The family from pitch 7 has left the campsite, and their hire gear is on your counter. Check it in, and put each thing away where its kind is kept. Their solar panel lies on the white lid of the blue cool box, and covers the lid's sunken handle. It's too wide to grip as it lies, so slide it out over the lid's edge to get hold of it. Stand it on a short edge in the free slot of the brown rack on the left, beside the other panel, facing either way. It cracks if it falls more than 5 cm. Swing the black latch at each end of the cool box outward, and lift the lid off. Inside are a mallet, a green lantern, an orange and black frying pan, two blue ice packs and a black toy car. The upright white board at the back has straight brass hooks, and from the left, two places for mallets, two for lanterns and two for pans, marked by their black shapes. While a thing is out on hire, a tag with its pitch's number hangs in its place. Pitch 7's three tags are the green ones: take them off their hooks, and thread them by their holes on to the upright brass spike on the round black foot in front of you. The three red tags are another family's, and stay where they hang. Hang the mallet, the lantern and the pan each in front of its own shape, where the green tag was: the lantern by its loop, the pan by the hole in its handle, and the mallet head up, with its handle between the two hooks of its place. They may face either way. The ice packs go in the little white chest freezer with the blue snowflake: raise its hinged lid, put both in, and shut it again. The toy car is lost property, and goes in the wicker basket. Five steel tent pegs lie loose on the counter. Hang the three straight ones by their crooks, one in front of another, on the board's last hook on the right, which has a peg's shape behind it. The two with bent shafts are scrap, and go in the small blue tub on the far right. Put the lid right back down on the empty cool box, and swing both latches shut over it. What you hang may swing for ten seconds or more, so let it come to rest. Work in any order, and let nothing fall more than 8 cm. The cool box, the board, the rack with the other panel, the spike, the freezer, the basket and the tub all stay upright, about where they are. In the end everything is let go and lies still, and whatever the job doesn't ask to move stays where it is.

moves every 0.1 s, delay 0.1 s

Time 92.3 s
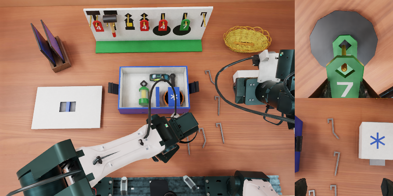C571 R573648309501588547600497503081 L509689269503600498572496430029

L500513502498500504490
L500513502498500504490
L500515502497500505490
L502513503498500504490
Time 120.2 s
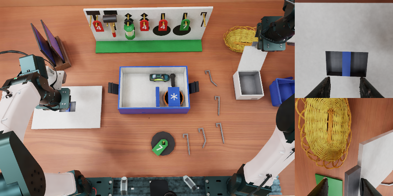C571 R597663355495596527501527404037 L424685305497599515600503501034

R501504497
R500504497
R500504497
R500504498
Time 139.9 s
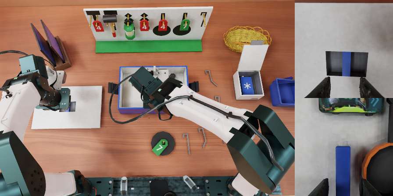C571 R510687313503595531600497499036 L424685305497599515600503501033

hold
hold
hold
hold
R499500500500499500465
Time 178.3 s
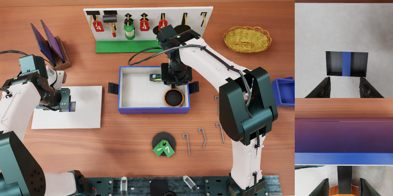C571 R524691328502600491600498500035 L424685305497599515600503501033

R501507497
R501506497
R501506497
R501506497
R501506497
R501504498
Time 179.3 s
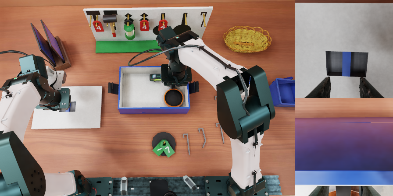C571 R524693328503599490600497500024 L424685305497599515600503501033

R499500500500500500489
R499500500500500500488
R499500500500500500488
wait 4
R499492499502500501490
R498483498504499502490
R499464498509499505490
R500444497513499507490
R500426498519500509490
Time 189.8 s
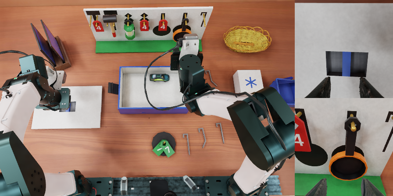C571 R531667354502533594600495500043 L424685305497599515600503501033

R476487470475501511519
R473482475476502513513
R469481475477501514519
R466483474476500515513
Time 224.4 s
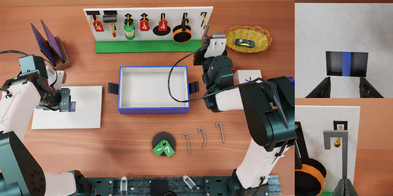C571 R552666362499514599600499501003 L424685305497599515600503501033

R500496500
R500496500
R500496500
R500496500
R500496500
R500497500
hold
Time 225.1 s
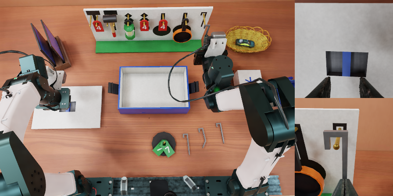C571 R552666362499514599600500501004 L424685305497599515600503501033

hold
hold
R500499505
R500498510501500500498
R500499516502501500498
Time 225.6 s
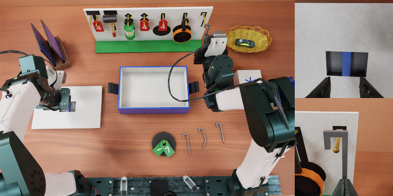C571 R552664363500512599600500500003 L424685305497599515600503501033

R499506518
R499515514
R499524512496500499498
R498527512495500499498
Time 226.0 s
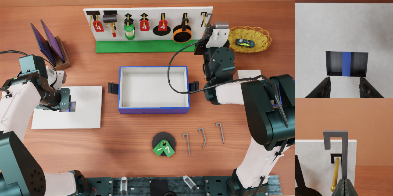C571 R552658368501505600600501499003 L424685305497599515600503501033

R498527512495499499498
R497525510496499499498
R496524507495499499498
R494525507495498499498
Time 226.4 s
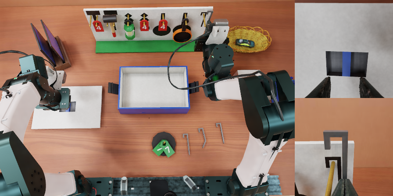C571 R553659371503505600600502497003 L424685305497599515600503501033

R493525508495498499498
R492526509495498499498
R492527507495497499498
R493528503494497499498
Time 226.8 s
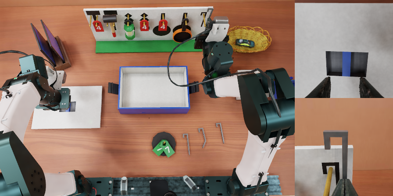C571 R553659374504503600600502496004 L424685305497599515600503501033

R493528501494497499498
R493528500494497499498
R493528500494497499498
R493528500494497499498
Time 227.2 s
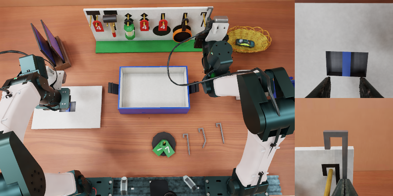C571 R553659375504503600600502496003 L424685305497599515600503501033

R494527499493497499498
R495526498493498498498
R495525497493498498498
R495524497493498498498
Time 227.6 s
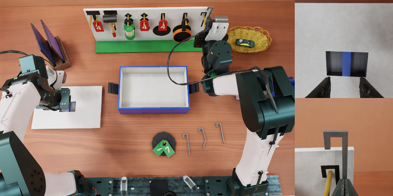C571 R553659375504502600600503496003 L424685305497599515600503501033

R495523497494498498498
R495522497494498498498
R495522496494498498498
R495522496494498498498
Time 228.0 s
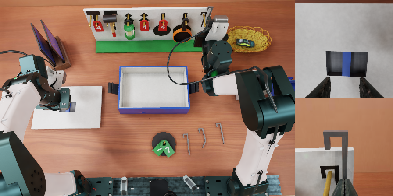C571 R553659376504501600600503496003 L424685305497599515600503501033

R495522496494498498498
R495522496494498498498
R495522496494498498498
R495522496494498498498
R495522496493498498498
R495522496493498498498
R500500500500500500498
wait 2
R500502500
R503502498
R507501496499501500498
R510503494498502500498
R511505491497502499498
R507507490496501499498
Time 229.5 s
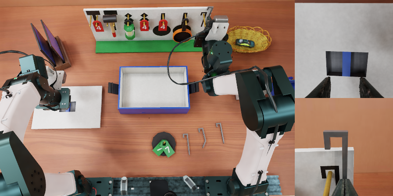C571 R553659376503501600600503497003 L424685305497599515600503501033

R506508490496501499498
R504510490495501498498
R503507492497501499498
R501481499505501500498
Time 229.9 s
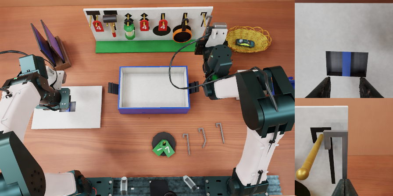C571 R555669373503513599600501497003 L424685305497599515600503501033

R500476500506501500498
R500477500506501500498
R500477500506501500498
R500476500506501500498
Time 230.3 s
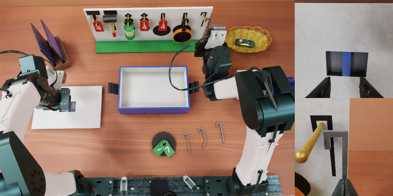C571 R555671372503515599600500497003 L424685305497599515600503501033

R501475501506501500498
R501474501507502500498
R501473501507502500498
R501473501507502500498
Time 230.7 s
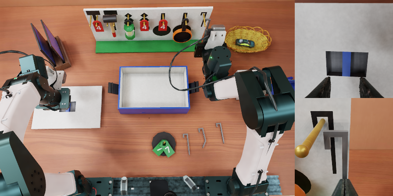C571 R554671372502516599600500498003 L424685305497599515600503501033

R502473501507502500498
R502474501507502500498
R502476501506502500498
R502482501505501500498
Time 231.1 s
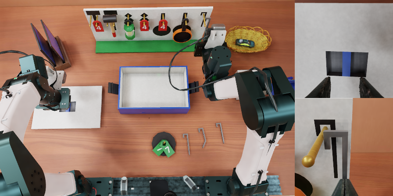C571 R554669372502513599600500498003 L424685305497599515600503501033

R502490501
R501497501
hold
hold
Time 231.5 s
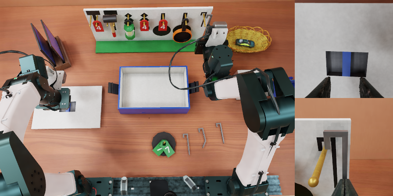C571 R554665372503510600600500497003 L424685305497599515600503501033

R497499501
R494500501500499500498
R494500501
R492501502
R492502503500498500498
R493502504
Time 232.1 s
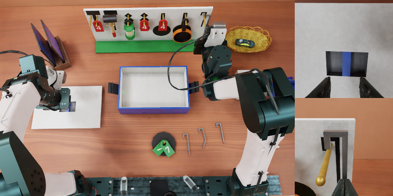C571 R553665372502510600600500498003 L424685305497599515600503501033

R495503506
R496505509
R496507508
R496510506
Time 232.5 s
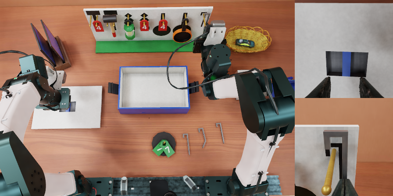C571 R552664373502508600600501498003 L424685305497599515600503501033

R496512505
R496512504
R496512504
R497512503
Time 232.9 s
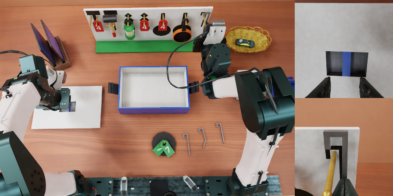C571 R552664374502507600600501498003 L424685305497599515600503501033

R497511502
R498508500
R499504500
hold
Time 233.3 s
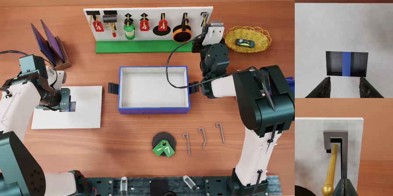C571 R552666374502509600600500498003 L424685305497599515600503501033

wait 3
R499504500
R499508499498500500498
R499508499
R498507499
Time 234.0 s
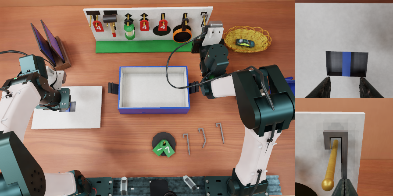C571 R551667374502510599600500498003 L424685305497599515600503501033

R498508499498500500498
R499508499
R500504499
R500502499
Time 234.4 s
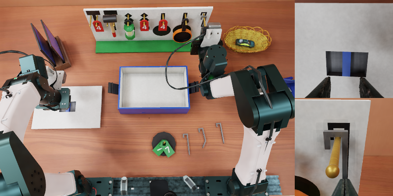C571 R551670374501512599600500499003 L424685305497599515600503501033

R500502499
R500502499
R500502499
R500502499
R500502499
R500502499
R500502499
R500502499
R501502499
R501502499
R501502499
R501502499499500500528
R501502499499500500528
R501501499499500500517
hold
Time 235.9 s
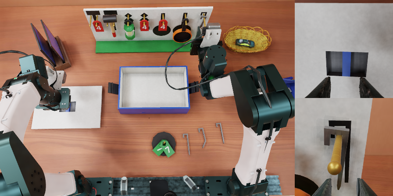C571 R551670374501512599600500499030 L424685305497599515600503501033

hold
hold
hold
R501498500
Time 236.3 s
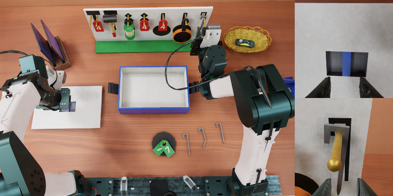C571 R551671374501513599600499499030 L424685305497599515600503501033

R501497500
R501496500
R501497500
R500496501
R500496501
R500496501
R500496501
R500496501
R500496501
R500496501
R500496501
R500496501
R500497493
R500497485
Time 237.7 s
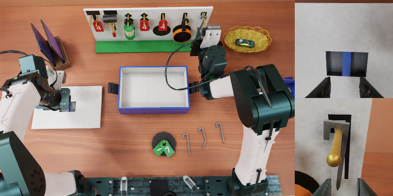C571 R551671374501514599600499499030 L424685305497599515600503501033

R500497476
R499495472
R499493463500500500500
R500493455498500500500
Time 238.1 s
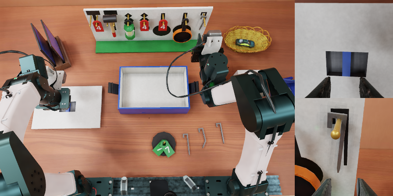C571 R551671366500514599600499500030 L424685305497599515600503501033

R506495445487500500500
R511498440478501499500
R513495439474500500500
R512493443474500501500
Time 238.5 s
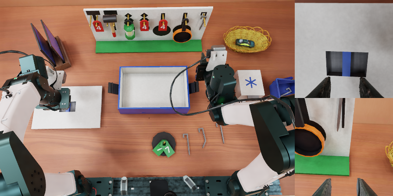C571 R554673346501538593600496501030 L424685305497599515600503501033

R511497444473499501500
R510500445472498501500
R509499448473498502500
R509494454474498502500
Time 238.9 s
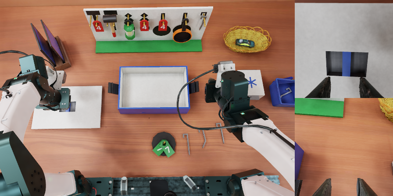C571 R559676323503572569600493504030 L424685305497599515600503501033

R508492456474498502500
R507494455473498502500
R507496454473497502500
R507497454473497501500
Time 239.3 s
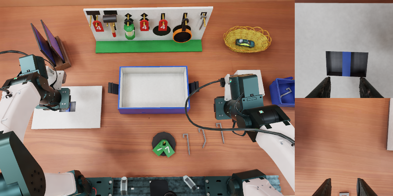C571 R564677302504593536600493506030 L424685305497599515600503501033

R508499454472496501500
R508502454472496501500
R506512467475496501500
R503520477478496501500
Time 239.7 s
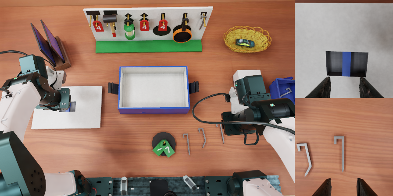C571 R568678284506600502599494508030 L424685305497599515600503501033

R501524490483497502500
R500526494486498502500
R499519497491498502500
R499512497494498502500
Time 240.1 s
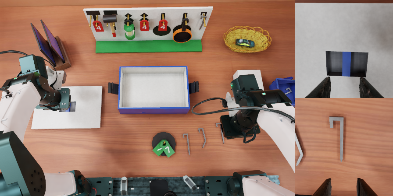C571 R569684281506599484599495511030 L424685305497599515600503501033

R499507496496498502500
R499507497496499501500
R499507497496499501500
R499507497497499501500
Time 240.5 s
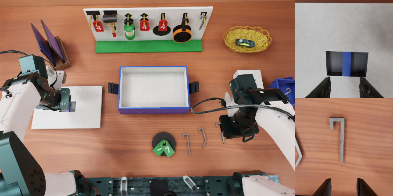C571 R569685281506598483599495511030 L424685305497599515600503501033

R499505498
R500503498
R500502498
hold
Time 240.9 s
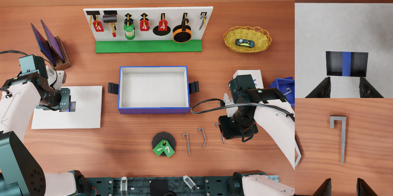C571 R569687280506598481599496512030 L424685305497599515600503501033

hold
hold
hold
R500505500503500500500
R499510500506501501500
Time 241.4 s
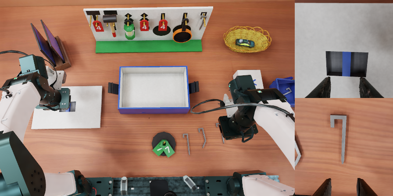C571 R569687280506598481599497512030 L424685305497599515600503501033

R499515499510501501500
R499515499513502501500
R499511499511502501500
R499509499508503500500
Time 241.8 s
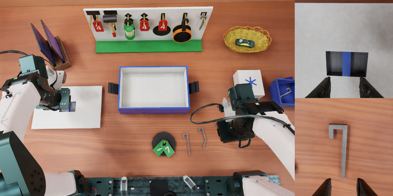C571 R568693280504600491599497512030 L424685305497599515600503501033

R499508501506503500500
R499507500504503500500
R499504501504503500500
R499504502502502500500
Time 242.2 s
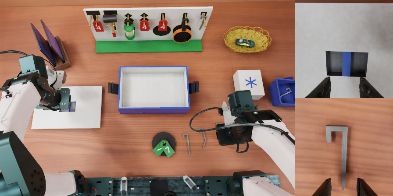C571 R568697279504600496599497510030 L424685305497599515600503501033

R500504502500502500500
R500506501
R499507500498501500500
R499504500
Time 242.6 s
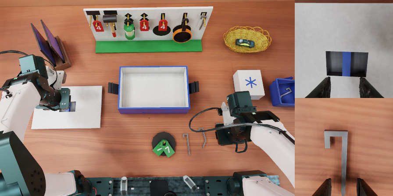C571 R568699280504600497599497510030 L424685305497599515600503501033

hold
hold
hold
R499500500499501500470
